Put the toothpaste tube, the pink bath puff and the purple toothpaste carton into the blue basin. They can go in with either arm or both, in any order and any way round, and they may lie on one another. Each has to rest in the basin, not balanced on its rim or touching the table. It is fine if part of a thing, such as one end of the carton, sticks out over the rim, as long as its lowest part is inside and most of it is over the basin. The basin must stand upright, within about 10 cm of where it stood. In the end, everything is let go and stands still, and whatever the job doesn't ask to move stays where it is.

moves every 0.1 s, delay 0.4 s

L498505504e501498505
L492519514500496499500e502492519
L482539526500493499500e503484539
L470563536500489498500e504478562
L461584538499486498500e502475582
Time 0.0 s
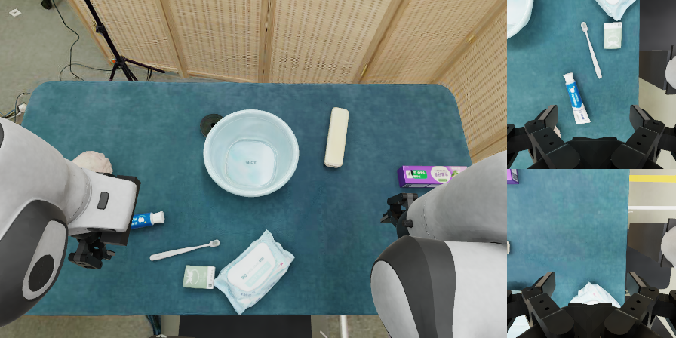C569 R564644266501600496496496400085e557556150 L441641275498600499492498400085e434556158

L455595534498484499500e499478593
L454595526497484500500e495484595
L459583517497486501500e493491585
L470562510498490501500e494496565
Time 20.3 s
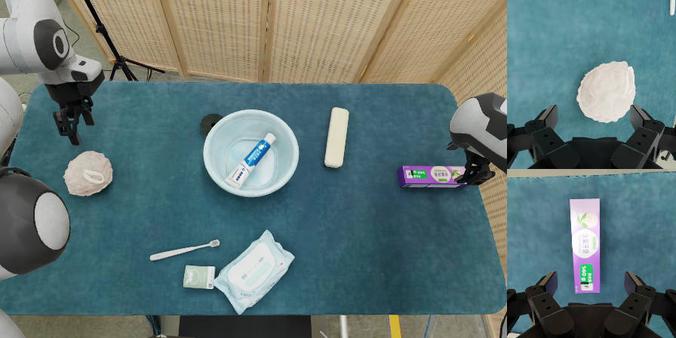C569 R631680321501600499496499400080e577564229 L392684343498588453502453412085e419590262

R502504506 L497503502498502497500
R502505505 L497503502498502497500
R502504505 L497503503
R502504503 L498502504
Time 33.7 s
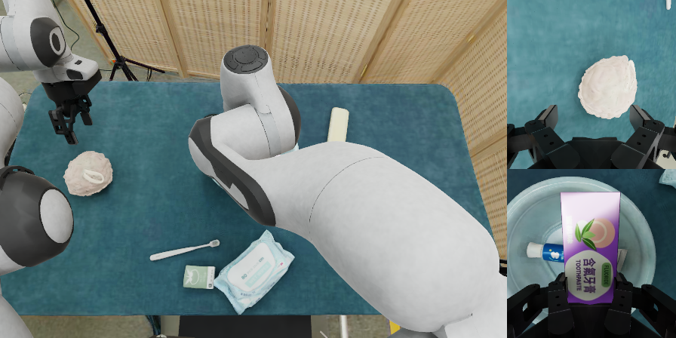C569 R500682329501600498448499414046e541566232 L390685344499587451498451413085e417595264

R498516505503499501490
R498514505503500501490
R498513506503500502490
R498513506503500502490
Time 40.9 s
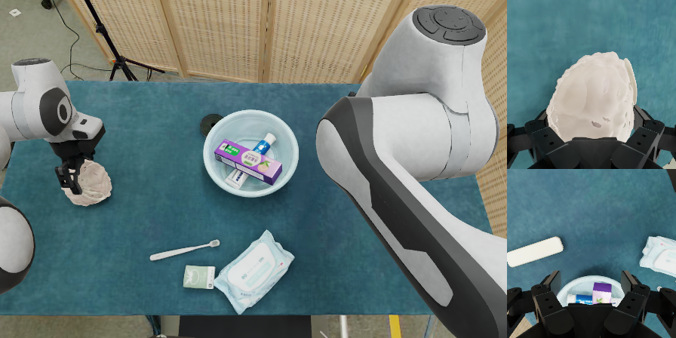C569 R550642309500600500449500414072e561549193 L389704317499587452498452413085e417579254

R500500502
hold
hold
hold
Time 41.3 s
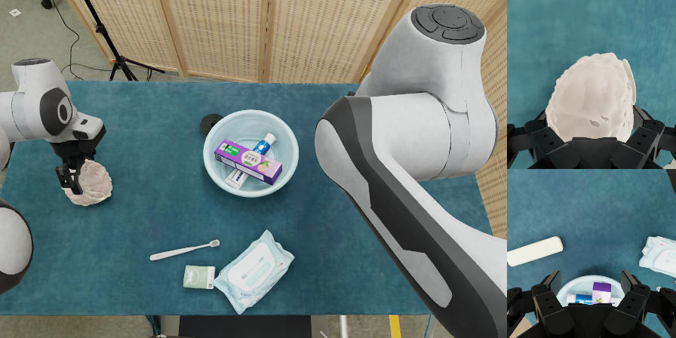C569 R549642309500600500449500414072e561549193 L389704317499588452498452412085e417578253

hold
L499500501500499500460
L499500501500499500460
L500501501499500500460
L500501500499500500460
L500501500499500500460
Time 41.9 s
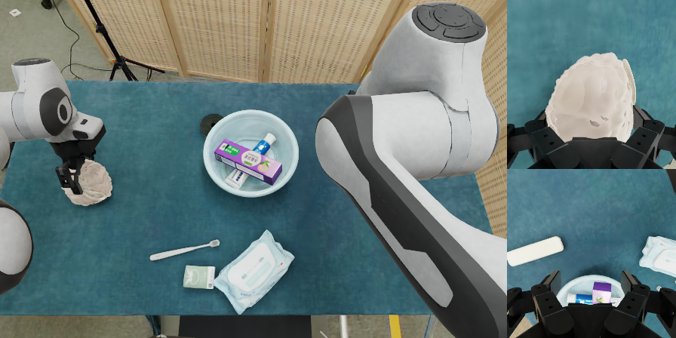C569 R549641310500600500449500414072e561549193 L389704317499588452498452412084e417578253

L500501500499500500460
hold
hold
hold
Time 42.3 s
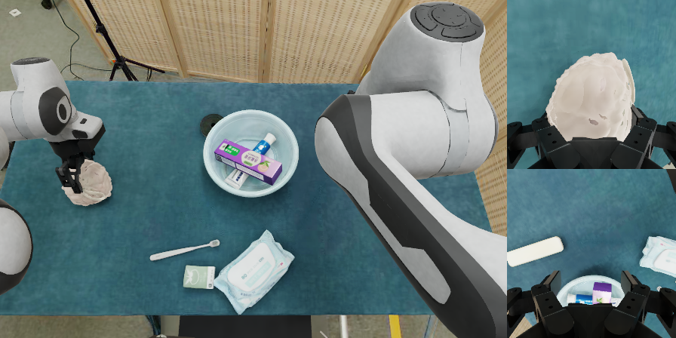C569 R549642310500600500449500414072e560549194 L389704317499588452499452412075e417578253

hold
L508488502
L516475504501501500490
L528455507504502500490
L536438509507503499490
L543426508509504499490
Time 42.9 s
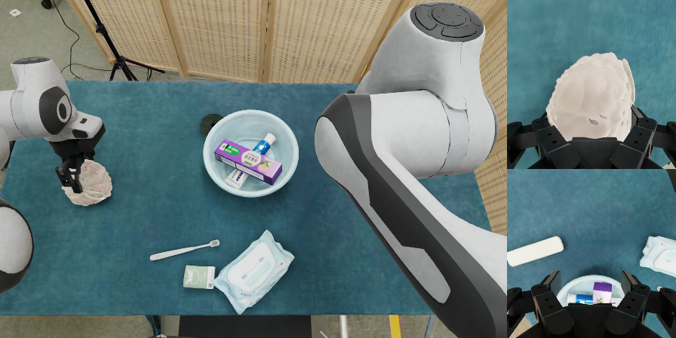C569 R549642310500600500449500414072e560549194 L389703317499587451499451413075e417578253

L547422505510504498490
L554428502510504498490
L558436501509504498490
L557452500508503497490
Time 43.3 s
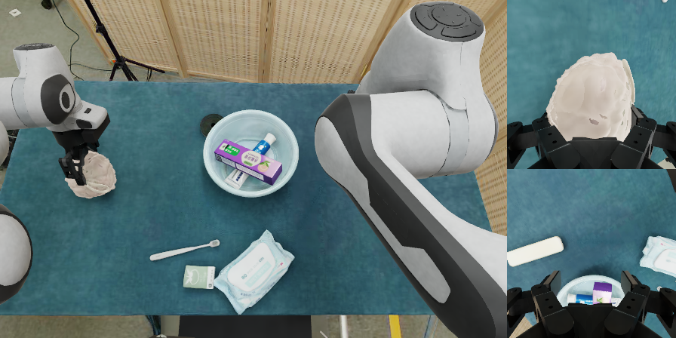C569 R549642310500600500449500414072e560549194 L397692323498589455496455411075e420574250

L554466500507502497490
L550476499506502497490
L536485497505501498490
L536490499505501498490
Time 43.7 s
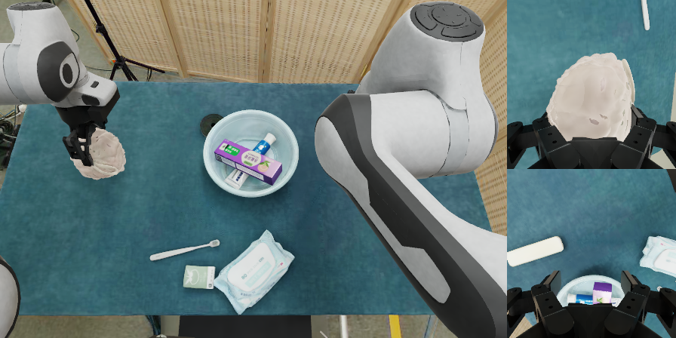C569 R549642310500600500449500414072e560549194 L410673327496593463491463408075e426565242

L539492501506501497490
L546493504507502497490
L539494504507501497490
L540496505507501498490
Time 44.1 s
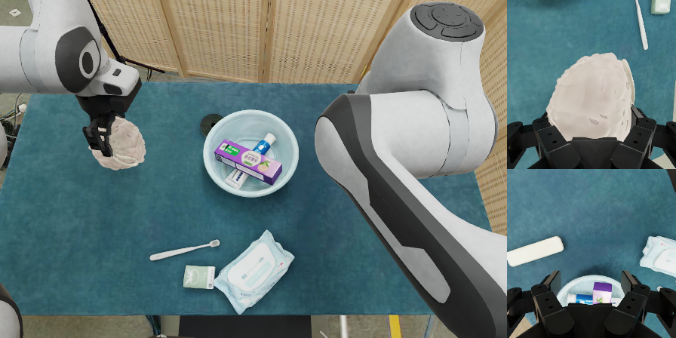C569 R549642310500600500449500414072e560549194 L425665329496595468488468406074e430562238

L541497506507501498490
L546498508508502497490
L538498506507501497490
L540499507507501497490
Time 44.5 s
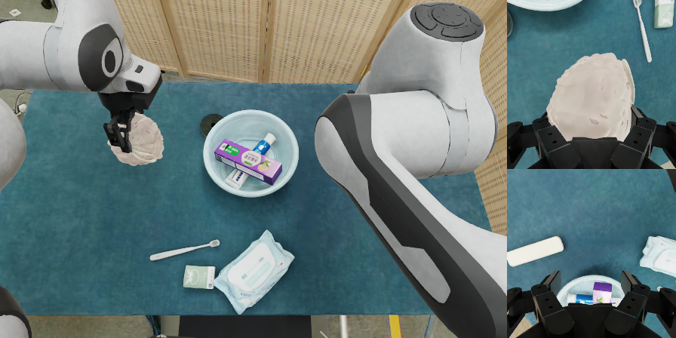C569 R549642310500600500449500414072e560549194 L436664332496596471485471405074e433562237

L541500508507501497490
L545500511508502497490
L538501509507501497490
L540501510507501497490
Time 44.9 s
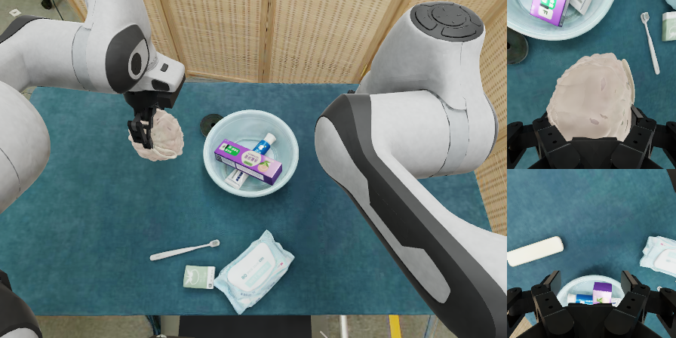C569 R549642310500600500449500414072e560549194 L448664334496597476483476405074e436562237

L542502512507501497490
L546502515507502497490
L539501513506502497490
L540501514506502498490
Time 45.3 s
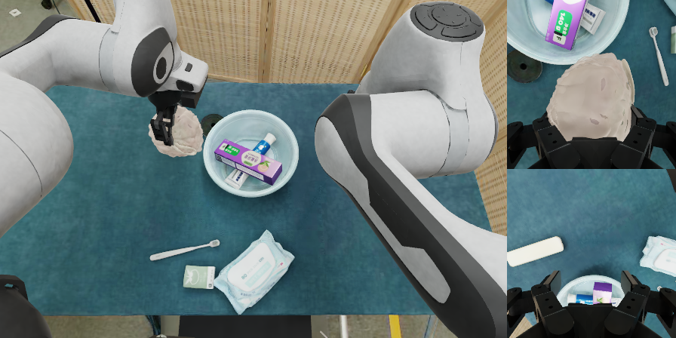C569 R549642310500600500449500414072e560549194 L459664336496598481480481404074e439562237

L541501516507502498490
L545501518508502498490
L537501516507502498490
L538501516507502499490
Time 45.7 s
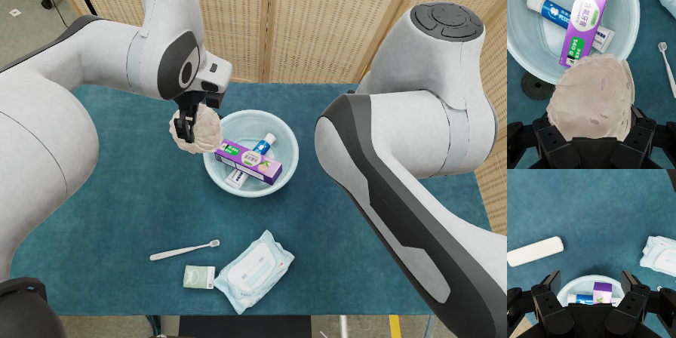C569 R549642310500600500449500414072e560549194 L471664339497599485478485404074e441563239

L539501517507502499490
L542501519507502499490
L537501517507502499490
L534501516506502499490
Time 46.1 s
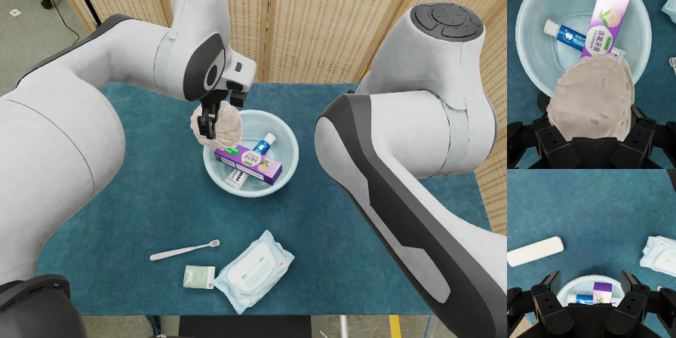C569 R549642310500600500449500414072e560549194 L483664342499599490476490403074e444565241

L529501515506502499490
L526500514506502499490
L523500513505502499490
L520499511505501499490
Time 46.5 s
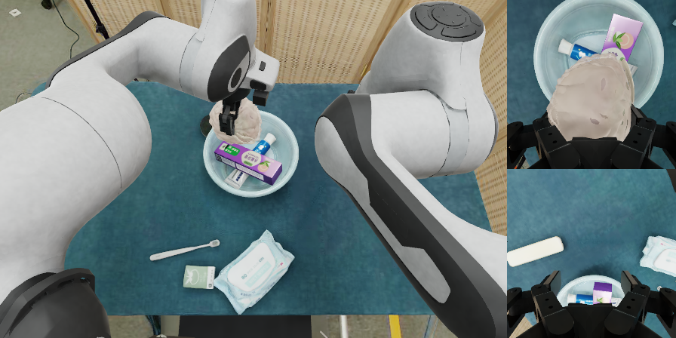C569 R549642310500600500449500414072e560549194 L494664345499600494474494404074e447567243

L517499511505501499490
L515499510504501499490
L514499509504501499490
L514499508504501499490
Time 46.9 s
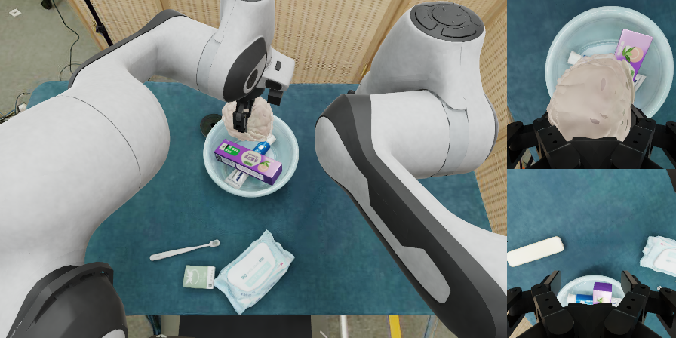C569 R549642310500600500449500414072e560549194 L500665347499600497473496404074e450569245

L514499508504501499490
L512499507504501499490
L509499507504501499490
L507499506503501499490
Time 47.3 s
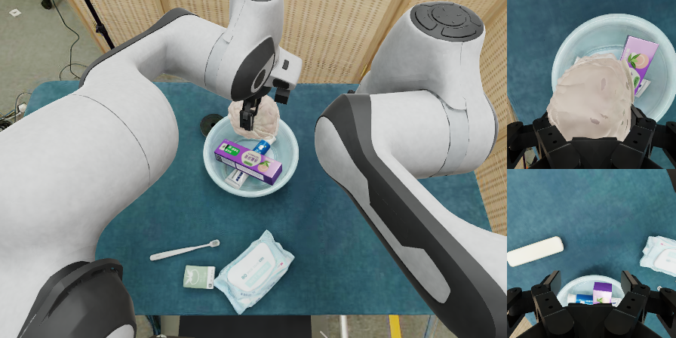C569 R549642310500600500449500414072e560549194 L504665348500600498472498404074e451570246

L505499506503501499490
L505499505503501499490
L505499505503501500490
L504499503
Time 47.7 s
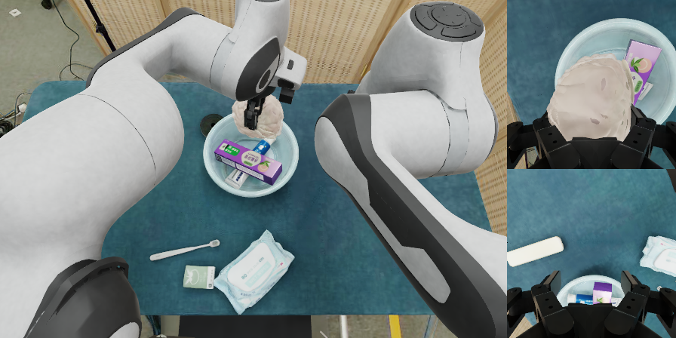C569 R549642310500600500449500414072e560549194 L506665349500600499472499404074e452571246

L503499502
hold
hold
L498500501
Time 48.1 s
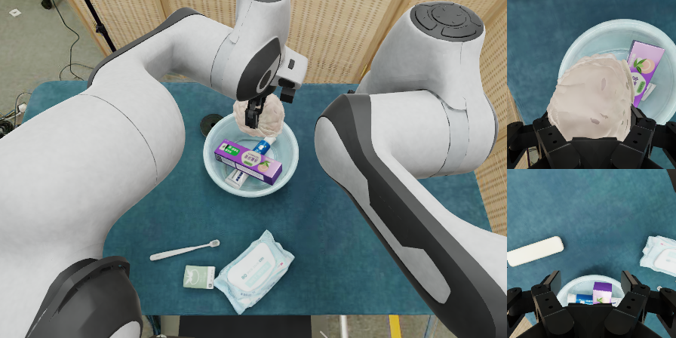C569 R549642310500600500449500414072e560549194 L507665350500600500471500404074e452571247

L497500500
L498500500
hold
hold
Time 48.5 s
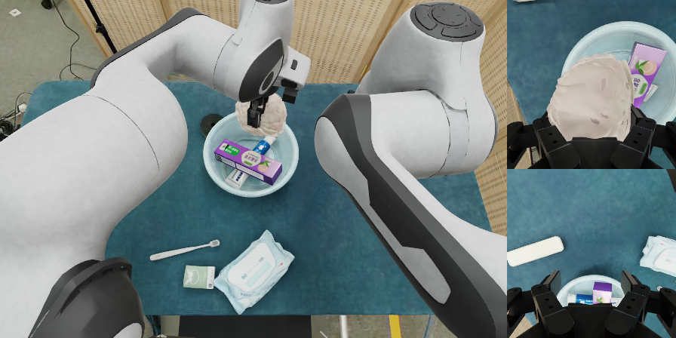C569 R549642310500600500449500414072e560549194 L507664350500600501470501404074e452571247

hold
hold
L498515499
L496529499
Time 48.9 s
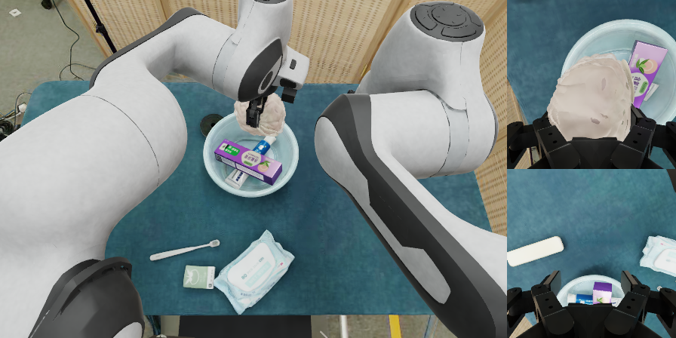C569 R549642310500600500449500414072e560549194 L507665350500600501471501404074e452571247

L495542499
L495540498
L497538497
L498531498
L499525498
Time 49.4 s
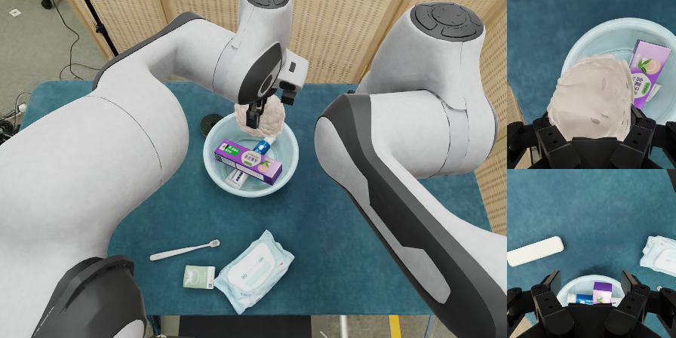C569 R549642310500600500449500414072e560549194 L507668350500600502471502404074e452572247

L499521498
L499517498
L499514498
L499512498
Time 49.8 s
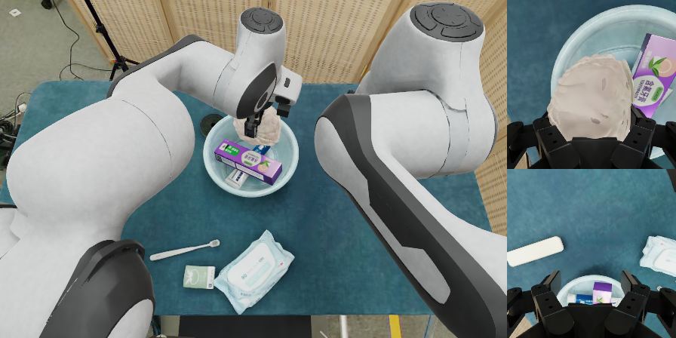C569 R549642310500600500449500414072e560549194 L506680350500600501471501404074e453575250

L499512498
L499512498
L499512498
L499510498
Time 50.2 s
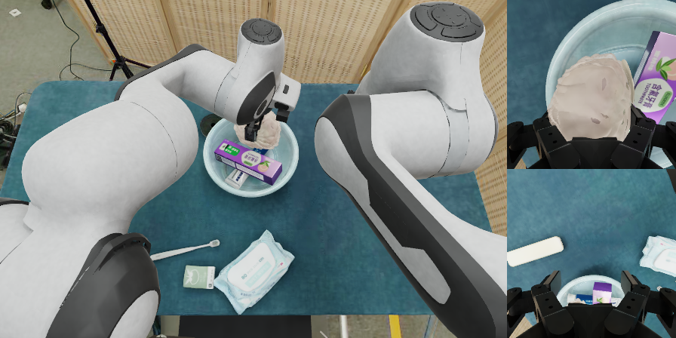C569 R549642310500600500449500414072e560549194 L506685350500600501471501404074e453577252

L499506498500500500514
L499504498500500500512
L499502498500499500512
L499501498500499500506
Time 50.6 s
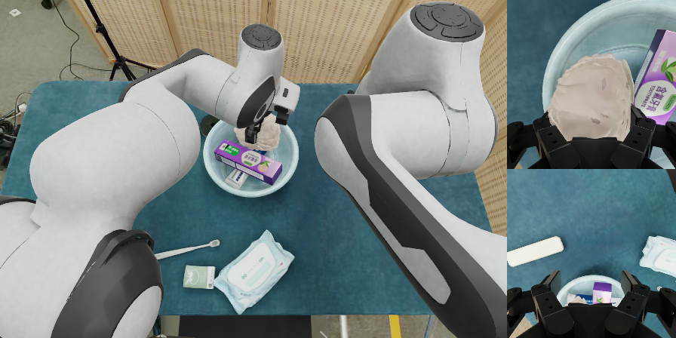C569 R549642310500600500449500414072e560549194 L506687350500600501471501404074e454578253

L498501498
L498501498
L499501498
L499501498
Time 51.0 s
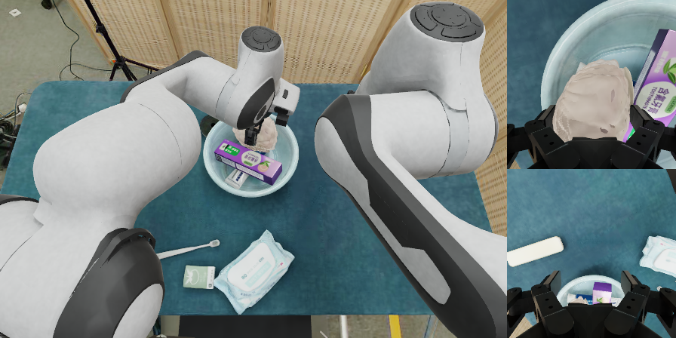C569 R549642310500600500449500414072e560549194 L506688350500600501471501404085e454578253

hold
hold
hold
hold
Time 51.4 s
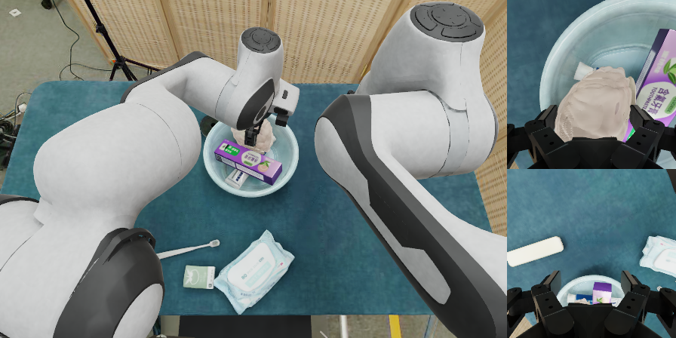C569 R549642310500600500449500414072e560549194 L506689350500600501471501404085e454578253

L499498500
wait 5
L499489499
L499478498
L498460497
L497447494
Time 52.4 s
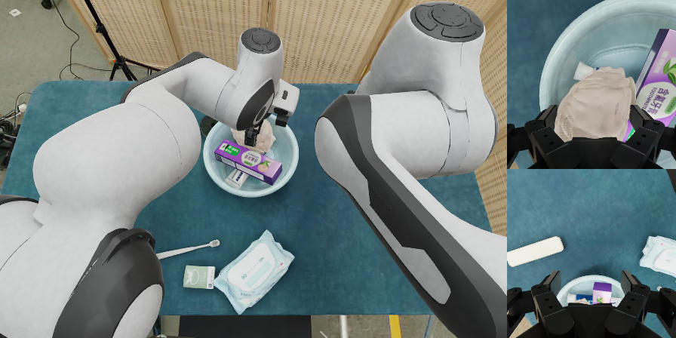C569 R549642310500600500449500414072e560549194 L506689350500600501471501404085e454577252

L490439489
L486436484
L481438480497501498500
L479441476496502498500
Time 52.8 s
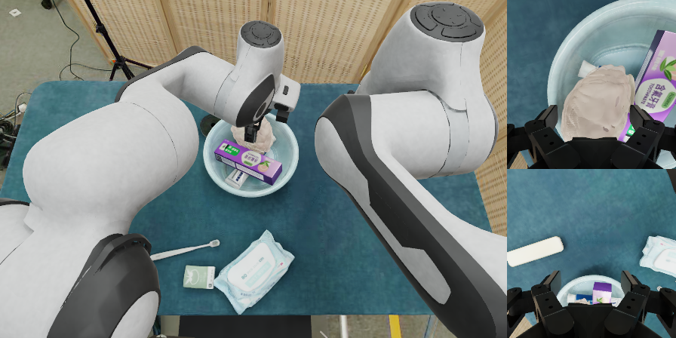C569 R549642310500600500449500414072e560549194 L505683351500600503472503404085e453575251

L485461478496502498500
L493480481496503498500
L501495485496503498500
L505504488495503497500
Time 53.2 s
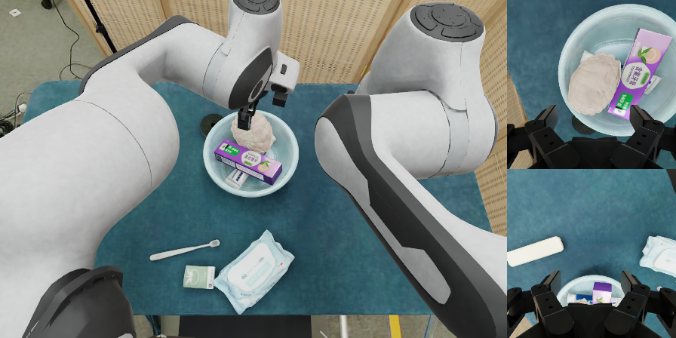C569 R549642310500600500449500414072e560549194 L501664350498600505473504404085e451568243

L506505491495503497500
L505503493496503497500
L504501496497502498500
L502500498
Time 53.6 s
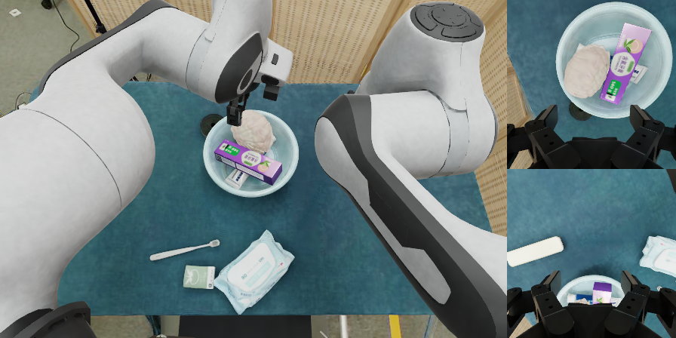C569 R549642310500600500449500414072e560549194 L497655346498600505473504404085e448563238

hold
hold
L501499502
L501499502
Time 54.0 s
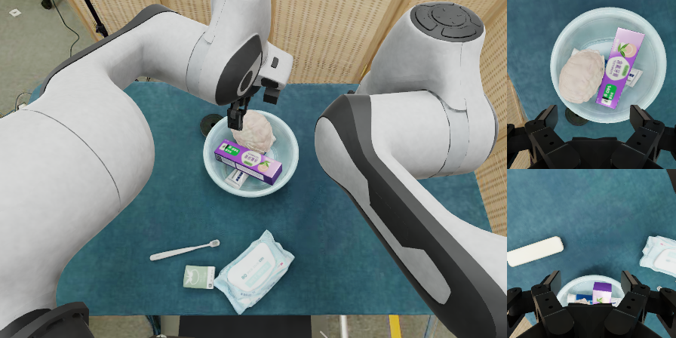C569 R549642310500600500449500414072e560549194 L498656344500600502471502404085e448563238

L501499503
L501500503
L501500502
L501501502
L501501501
hold
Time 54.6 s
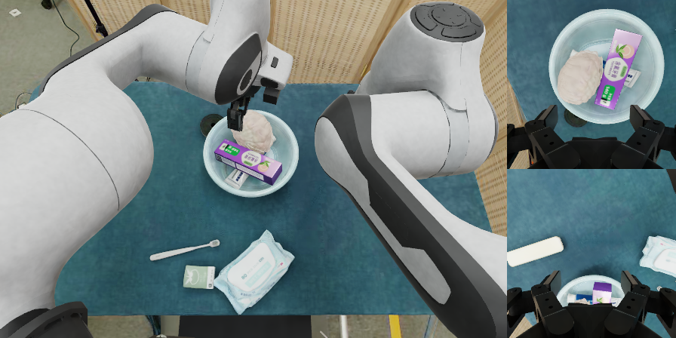C569 R549642310500600500449500414072e560549194 L498656344500600502471502404085e448563238

hold
hold
hold
hold
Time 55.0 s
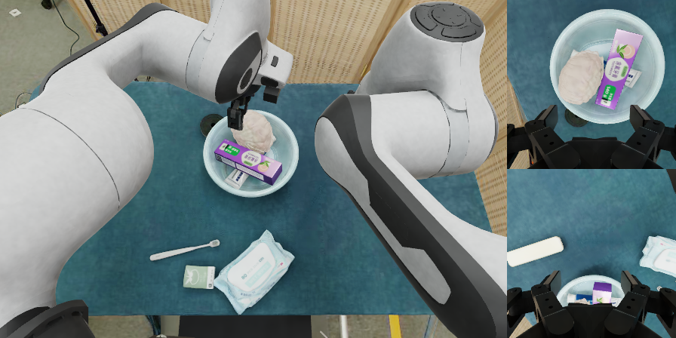C569 R549642310500600500449500414072e560549194 L498656344500600502471502404085e448563238

hold
hold
hold
hold
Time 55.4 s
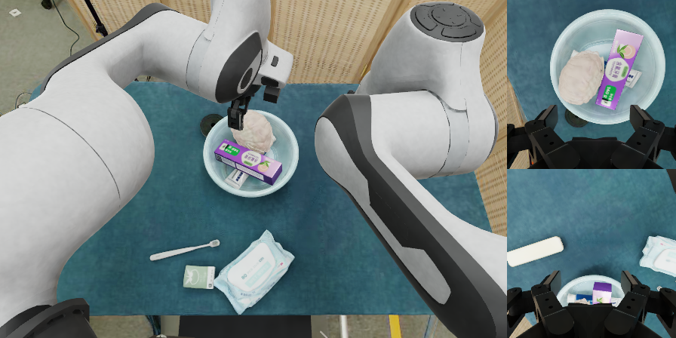C569 R549642310500600500449500414072e560549194 L498656345501600502471502404085e448563238

hold
hold
hold
hold
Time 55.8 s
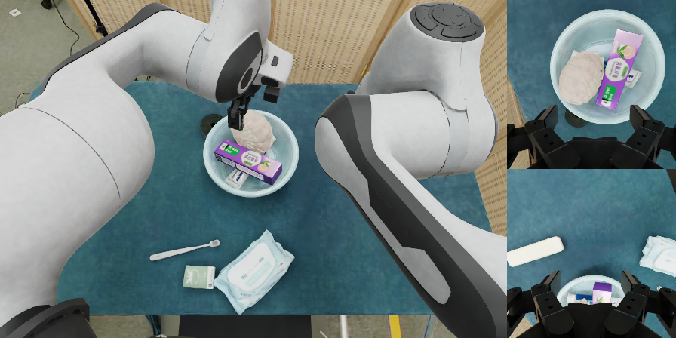C569 R549642310500600500449500414072e560549194 L498656345501600502471502404085e448563238

hold
hold
hold
hold
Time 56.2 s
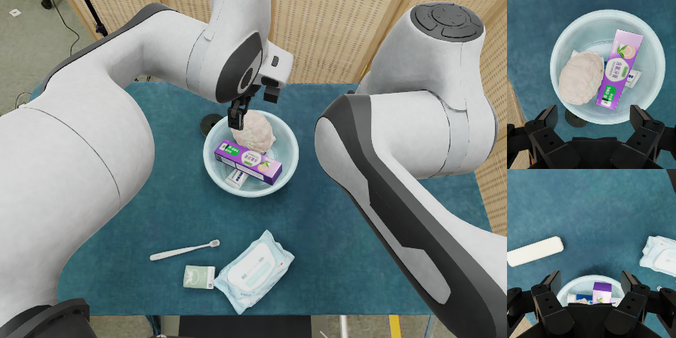C569 R549642310500600500449500414072e560549194 L498656345501600502471502404085e448563238

done
